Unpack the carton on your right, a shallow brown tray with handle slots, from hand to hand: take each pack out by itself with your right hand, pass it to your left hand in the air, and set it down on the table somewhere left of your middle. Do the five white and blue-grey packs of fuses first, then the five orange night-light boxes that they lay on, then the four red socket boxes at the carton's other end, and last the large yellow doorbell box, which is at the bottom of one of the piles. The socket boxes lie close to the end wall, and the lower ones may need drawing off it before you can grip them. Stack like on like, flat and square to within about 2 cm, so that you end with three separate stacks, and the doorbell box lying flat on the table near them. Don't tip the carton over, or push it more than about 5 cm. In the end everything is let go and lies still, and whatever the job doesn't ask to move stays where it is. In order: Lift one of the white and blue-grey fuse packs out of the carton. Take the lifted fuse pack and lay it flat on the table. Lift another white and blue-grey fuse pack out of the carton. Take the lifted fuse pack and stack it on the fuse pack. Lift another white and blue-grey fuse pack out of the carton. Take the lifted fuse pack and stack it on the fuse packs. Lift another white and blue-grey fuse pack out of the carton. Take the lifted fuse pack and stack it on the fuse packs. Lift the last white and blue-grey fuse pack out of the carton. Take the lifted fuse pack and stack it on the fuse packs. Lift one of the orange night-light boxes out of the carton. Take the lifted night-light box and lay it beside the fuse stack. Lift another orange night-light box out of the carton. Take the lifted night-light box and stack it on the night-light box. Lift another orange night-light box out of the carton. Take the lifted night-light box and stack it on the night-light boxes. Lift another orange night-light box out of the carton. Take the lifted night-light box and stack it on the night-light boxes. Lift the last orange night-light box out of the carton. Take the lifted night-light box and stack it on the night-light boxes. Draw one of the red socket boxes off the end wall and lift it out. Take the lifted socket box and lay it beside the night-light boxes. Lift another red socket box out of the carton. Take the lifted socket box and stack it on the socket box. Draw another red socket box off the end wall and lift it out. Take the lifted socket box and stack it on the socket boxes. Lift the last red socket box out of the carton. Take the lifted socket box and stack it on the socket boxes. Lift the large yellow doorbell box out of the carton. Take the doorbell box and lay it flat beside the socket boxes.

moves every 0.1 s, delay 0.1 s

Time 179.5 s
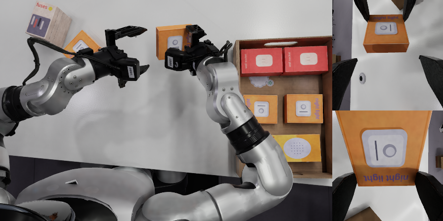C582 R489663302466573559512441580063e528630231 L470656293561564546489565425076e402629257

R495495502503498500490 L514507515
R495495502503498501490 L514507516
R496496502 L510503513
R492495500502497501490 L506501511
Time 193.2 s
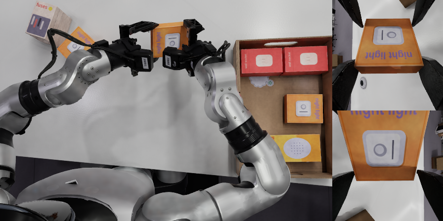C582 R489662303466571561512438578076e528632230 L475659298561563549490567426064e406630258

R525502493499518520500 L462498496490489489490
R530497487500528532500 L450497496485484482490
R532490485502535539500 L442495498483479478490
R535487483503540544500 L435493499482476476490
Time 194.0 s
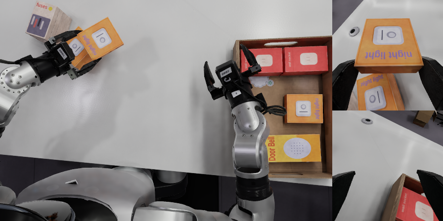C582 R513659296478544587594486531076e522645207 L437661296559557556550529418064e384639236

R538497475498548529500 L450510498487482481490
R537502473494552517500 L468508498492489487490
R536505471491555510500 L481505498495493491490
R535510470487556505500 L493501498498498496490
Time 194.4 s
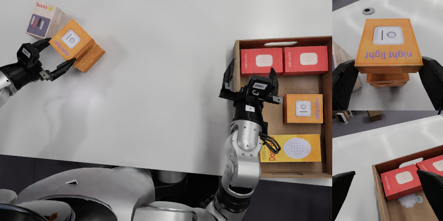C582 R530656289522541588593518468076e508655208 L422664296558554561570507429063e380641227

R535513468485557504500 L498501497
R535513468484557503500 L501502496
R536512467483558503500 L501502496
R535512469486550502500e492490531 L501502496
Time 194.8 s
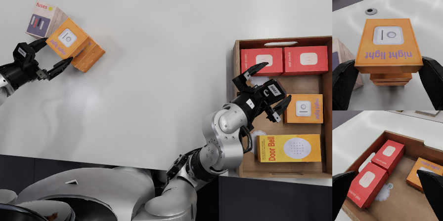C582 R546658278570553548548515413076e494659227 L421664296558553562571505430063e380641226

R532513472488541501500e501490523 L501502496
R526519480492525500500 L501501497
R520523486495514499500 L501501498
R511525495498504498500
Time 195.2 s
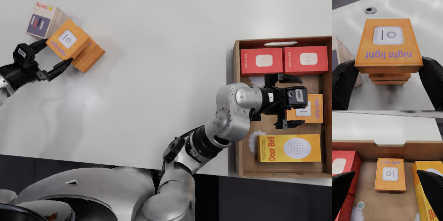C582 R559664265580559503501503400076e493656235 L421664295558553561571504429063e380641226

R505525501
R500517505500497498500
R496509508500496499500
R495502509500496499500
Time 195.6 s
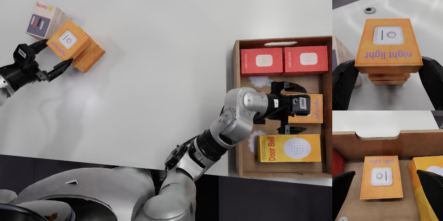C582 R562672262580559498496502400076e494658231 L421664295559553561571504429063e380641226

R494500508500496498500
R495499508500496498500
R495498508500496498500
R495498508500496498500
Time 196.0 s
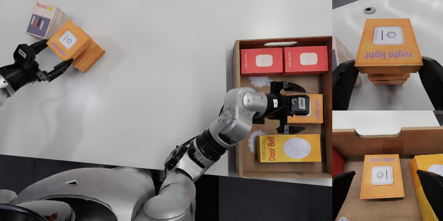C582 R562673262580559498495503400076e493658231 L421664295559553561570504429063e380641226

R495497508500496498500
R496498506500497499500
R498498503
hold
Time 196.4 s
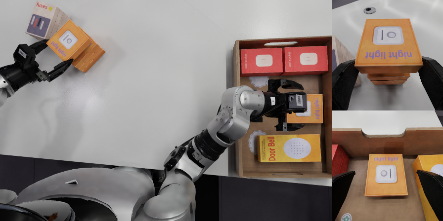C582 R561673264581558500498503400076e493658231 L421664295559553561570503429063e380641226

hold
hold
hold
R500502500500500503500
R500504500500500506500 L500501500500499499490
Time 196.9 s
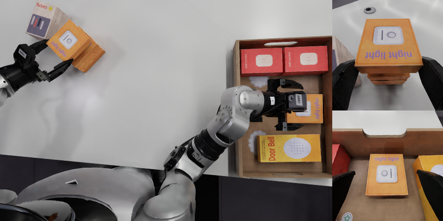C582 R561673264581558500499502400076e493658231 L421664295559553561570503429063e380641226

R500509500500500515500 L500505500
R501513500501501522500 L500508500499498498490
R500520500500501521500 L500511501
R499526499499500517500 L499514501
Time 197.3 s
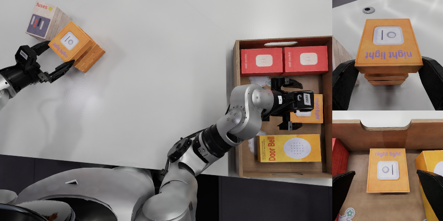C582 R561676264571571501498503400076e495656235 L422666295560553561571501429063e380641225

R498526499499500510500 L499514501
R499521502501500505500 L499513501
R500514502 L499510501
R500510501 L499507500
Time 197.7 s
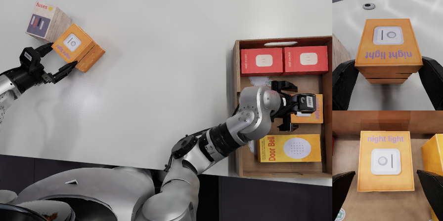C582 R560684264561579500497502400076e497655236 L422669295559552561572501430063e381643225

R500504502 L499504500
R500502501 L500503500
L500502500
L500502500
